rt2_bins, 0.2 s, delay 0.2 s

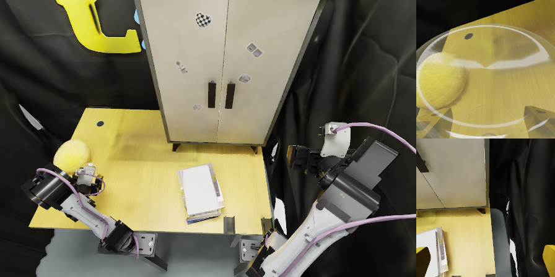R 188 -305 619, 83 -1 -56, -1 -100 0, 94. L 265 498 202, 89 18 -41, 5 -95 -31, 60. Camera -140 -31 1123, 57 2 -82, 5 -100 2

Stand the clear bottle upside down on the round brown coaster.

0 128 128 128 128 128 128 0 120 140 126 119 127 137 105
